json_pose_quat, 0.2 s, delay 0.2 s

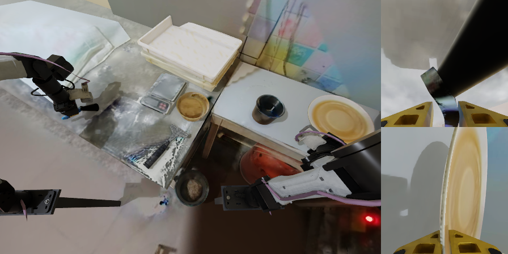R 202 -708 75, 73 -59 -35, 24 -26 93, 3. L 354 319 51, -4 9 -99, -87 -50 -1, 20. Camera -21 -177 615, 46 -1 -89, -2 -100 0
{"right": {"position": [0.202, -0.708, 0.075], "rotation": [0.506, 0.751, 0.335, 0.259], "gripper": 0.003}, "left": {"position": [0.354, 0.319, 0.051], "rotation": [0.031, -0.866, 0.498, 0.040], "gripper": 0.020}}

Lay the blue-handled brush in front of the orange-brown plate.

{"right": {"rotation": [0.505, 0.751, 0.336, 0.260], "gripper": 0.000}, "left": {"position": [0.347, 0.293, 0.051], "rotation": [0.015, -0.948, 0.313, 0.060], "gripper": 0.000}}
